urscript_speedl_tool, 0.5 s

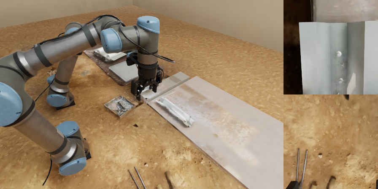R 25 480 557, 0 100 0, 78 0 62, 87. L 50 812 1058, -1 100 0, 62 0 -78, 78. Camera 909, 0 65 76, 100 -1 0

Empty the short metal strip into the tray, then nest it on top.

speedl(in_tool([0.000, 0.000, 0.000, 0.00, 0.00, 0.00]), a=5) # right
rq_move(0) # right
speedl(in_tool([-0.267, -0.096, 0.001, 0.00, 0.02, 1.16]), a=5) # left
rq_move(143) # left
